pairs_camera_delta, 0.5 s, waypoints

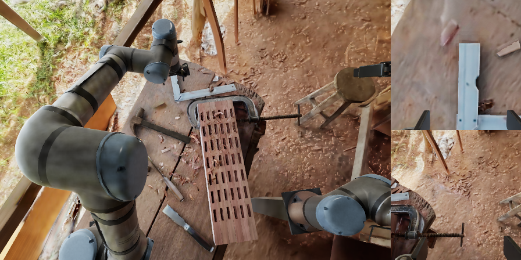R 467 -157 546, -6 -19 98, 99 -9 5, 88. L -99 -222 939, 0 31 95, 98 -20 6, 88. Camera 897, 0 -31 -95

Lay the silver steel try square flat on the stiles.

L: position x=+4 y=+1 z=+4 rotation rx=+0.0 ry=-0.2 rz=+0.0
